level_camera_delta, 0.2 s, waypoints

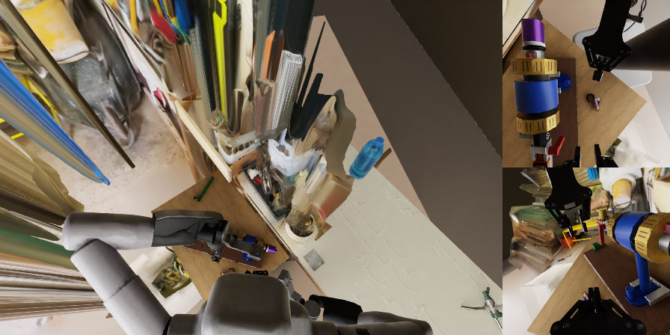R -4 1158 165, -85 13 51, 52 33 79, 0. L -104 1084 223, -1 100 -5, -25 -5 -97, 22. Camera 1202, 1 88 47, 100 -1 0

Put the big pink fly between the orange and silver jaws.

R500500500 L501521488499495500499
